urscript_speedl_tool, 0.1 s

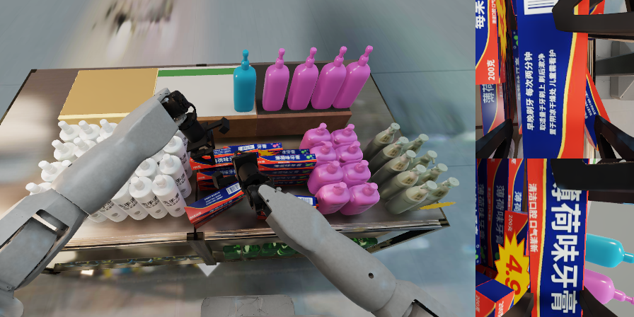R 9 644 398, -27 48 83, -18 -88 45, 30. L -80 645 407, 43 89 -17, 6 -22 -97, 70. Base. Head 0 58. Camera 934, 0 85 52, 100 -1 0

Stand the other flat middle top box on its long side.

speedl(in_tool([0.002, 0.013, -0.003, -0.04, 0.01, 0.00]), a=5) # right
rq_move(215) # right
speedl(in_tool([0.015, 0.006, -0.017, -0.02, 0.01, 0.03]), a=5) # left
rq_move(53) # left
set_base([0.000, 0.000, 0.00])
set_head([0.00, 0.00])
